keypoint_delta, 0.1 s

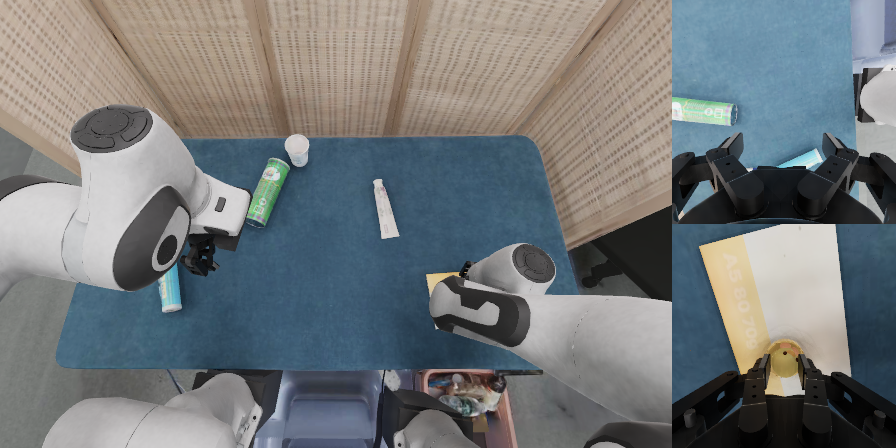R 319 832 119, 0 100 -1, -15 -1 -99, 31. L -218 568 175, -3 100 -4, -18 -4 -98, 85. Camera 877, 0 94 35, 100 0 0

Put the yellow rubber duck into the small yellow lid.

R499501500504500524496500476
